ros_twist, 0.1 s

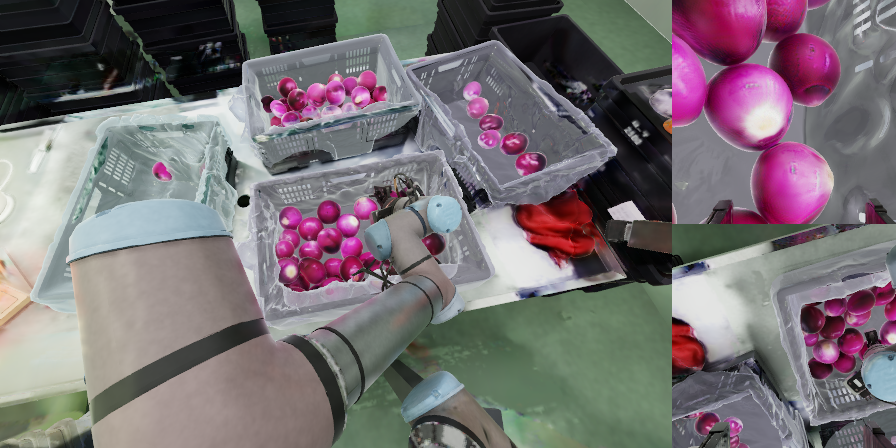R 374 -365 558, 47 3 -88, 1 100 4, 88. L 588 -97 127, 41 35 -84, 82 26 51, 87. Camera 256 -14 835, 36 5 -93, 7 -100 -3

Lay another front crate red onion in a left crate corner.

right_twist: {linear: {x: 0.000, y: 0.000, z: 0.000}, angular: {x: 0.00, y: 0.00, z: 0.00}}
right_gripper: {position: 0.088}
left_twist: {linear: {x: 0.042, y: 0.031, z: -0.080}, angular: {x: 0.00, y: 0.00, z: 0.00}}
left_gripper: {position: 0.088}
